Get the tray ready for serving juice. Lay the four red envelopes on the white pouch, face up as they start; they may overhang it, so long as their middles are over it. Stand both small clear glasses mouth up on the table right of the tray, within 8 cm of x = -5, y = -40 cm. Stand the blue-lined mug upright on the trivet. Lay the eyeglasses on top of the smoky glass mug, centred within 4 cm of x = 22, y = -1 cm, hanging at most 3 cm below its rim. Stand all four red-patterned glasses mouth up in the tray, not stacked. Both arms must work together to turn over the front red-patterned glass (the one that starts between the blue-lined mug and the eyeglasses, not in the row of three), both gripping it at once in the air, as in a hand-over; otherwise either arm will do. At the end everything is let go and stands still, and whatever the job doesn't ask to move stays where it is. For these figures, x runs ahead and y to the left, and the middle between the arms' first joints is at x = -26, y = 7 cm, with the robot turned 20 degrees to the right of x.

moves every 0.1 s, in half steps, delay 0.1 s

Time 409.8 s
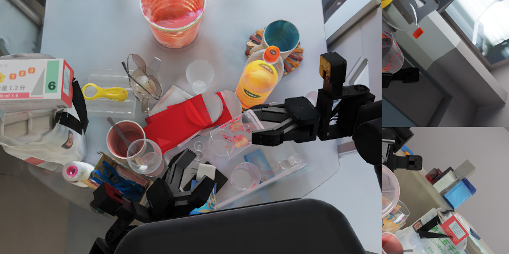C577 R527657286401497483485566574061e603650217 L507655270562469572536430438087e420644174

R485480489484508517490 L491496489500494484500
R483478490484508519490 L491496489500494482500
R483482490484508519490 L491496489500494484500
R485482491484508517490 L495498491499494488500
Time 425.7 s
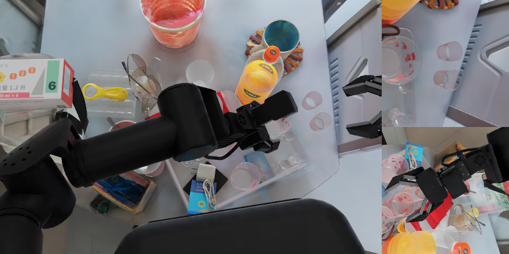C577 R573654295421561494512525596078e636618216 L547696297559577525539500408079e441636254

L487476489500500500505
L487476489
L487476489
L487476487
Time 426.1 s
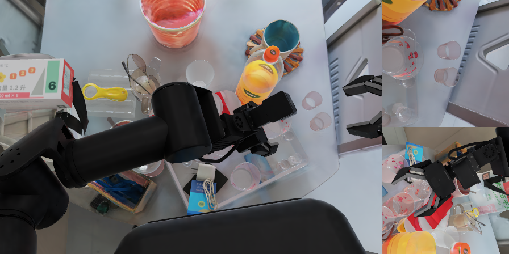C577 R573654295421561494512525596078e636618216 L545691295559577525539500408084e438635254

L487476487
L487476487
L487478487
L487478487
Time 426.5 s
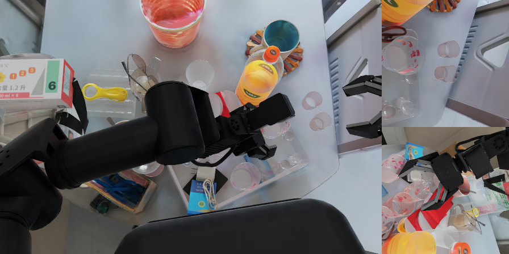C577 R573654295421561494512525596078e636618216 L542686292559577525539500408084e436635253

L487478485
L487476485
L487476485
L489476487
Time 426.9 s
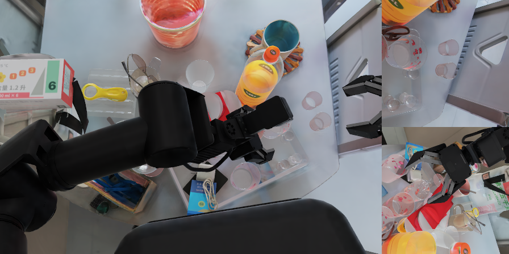C577 R573654295421561494512525596078e636618216 L540681290559577525539500408084e433635252

L487478487
L491486491
L491486491500500500505
L489480487500500500505e487488505
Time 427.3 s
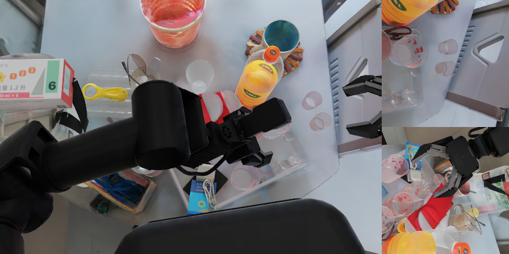C577 R573654295421561494512525596078e636618216 L538677287559577525539500408084e432634252

L489476485e485486507
L487476489
L487478487
L487476489
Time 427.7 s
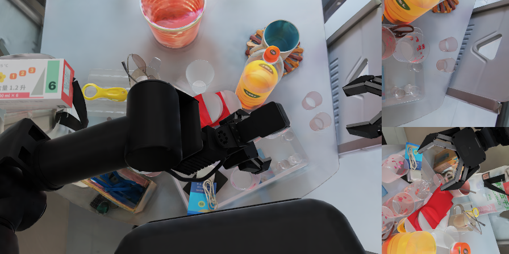C577 R573654295421561494512525596078e636618216 L536673284559577525539500408088e429633252

L493486493
L493486493e489486507
L489482487e485482509
L489484493
